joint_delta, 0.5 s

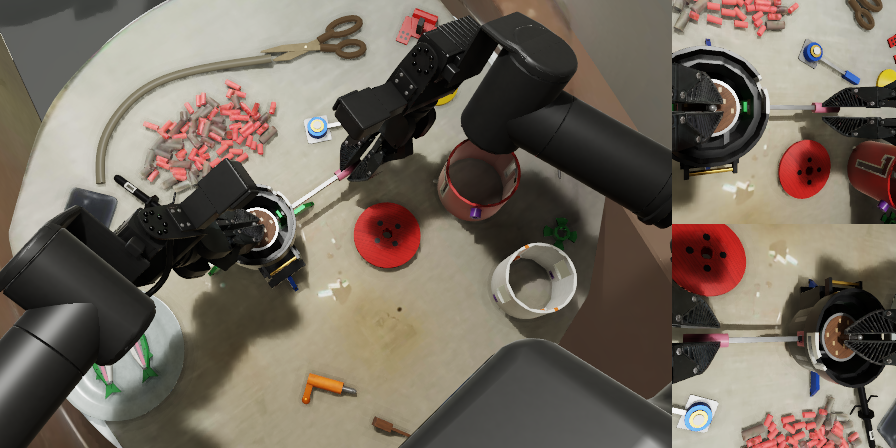R joints -8 -34 17 -104 25 24 82, 400 -175 70, 2 50 -87, 100 -4 -1, 14. L joints -76 34 -100 -100 44 39 -29, 406 -11 94, -3 -50 -87, -100 4 1, 9. Camera 182 20 1005, 17 -13 -98, -61 -79 0

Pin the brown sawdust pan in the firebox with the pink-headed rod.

R493509514494509514498486 L500500500500500500500491
